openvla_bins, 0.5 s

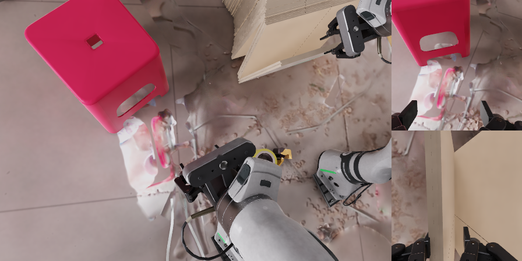R 432 -283 734, -24 -2 97, -32 -94 -10, 44. L 8 63 525, -36 -34 87, 88 -44 19, 89. Camera 921, 17 -10 -98

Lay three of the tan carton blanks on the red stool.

128 127 128 123 131 127 0 128 128 128 128 128 128 253
